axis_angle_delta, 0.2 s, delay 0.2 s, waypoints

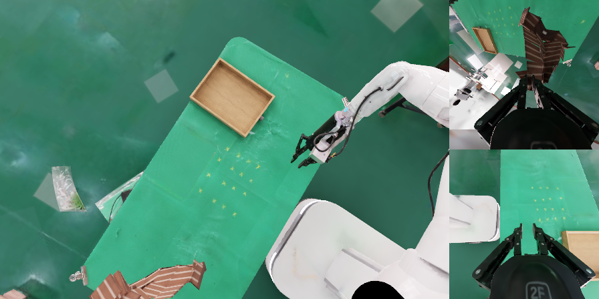R 265 -253 168, 10 65 -76, 99 -4 9, 27. L 429 357 495, 41 -36 -84, 6 93 -37, 12. Camera 443 -52 1244, 6 -9 -99, -83 -55 0

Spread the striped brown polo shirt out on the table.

right position: 0.0 0.0 0.0; rotation: -0.35 -0.84 0.41 0.1; gripper: 2.6
left position: 0.0 -1.0 -0.9; rotation: -0.14 0.68 0.72 0.5; gripper: 0.0
